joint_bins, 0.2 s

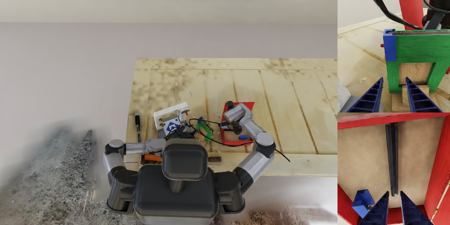R joints -71 -65 73 -71 -72 76 -149, 458 -436 55, 6 -26 -96, 100 -3 7, 21. L joints -55 37 -77 -101 -35 28 -3, 437 -127 119, 61 -77 -21, -79 -62 -1, 39. Camera -134 11 1269, 51 3 -86, 2 -100 -2

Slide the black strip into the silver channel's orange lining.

130 130 129 131 129 125 127 44 128 128 128 128 128 128 128 100
